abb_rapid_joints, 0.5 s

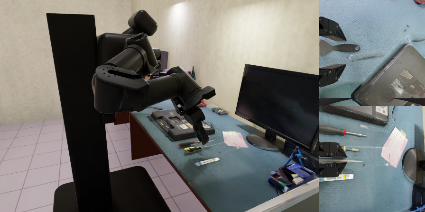R joints 66 -42 -55 -152 -100 59 -36, 232 -354 73, 44 5 -90, 2 -100 -5, 11. L joints 66 94 62 -133 87 77 -3, 269 304 68, 0 -12 -99, -74 -66 9, 58. Camera -247 -1026 500, 36 88 -32, 93 -38 0
T_ROB_R: MoveAbsJ [65.8,-41.6,-55.1,-151.6,-100.3,59.1,-36.4], vmax, fine, tool0;
T_ROB_R: g_MoveTo 10.8;
T_ROB_L: MoveAbsJ [66.0,93.8,62.0,-133.3,87.5,77.4,-2.8], vmax, fine, tool0;
T_ROB_L: g_MoveTo 58.3;

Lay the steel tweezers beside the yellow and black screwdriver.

T_ROB_R: MoveAbsJ [64.6,-40.7,-51.3,-151.0,-96.1,59.3,-37.1], vmax, fine, tool0;
T_ROB_R: g_MoveTo 0.0;
T_ROB_L: MoveAbsJ [67.1,94.9,60.9,-133.4,88.8,78.8,3.4], vmax, fine, tool0;
T_ROB_L: g_MoveTo 59.3;
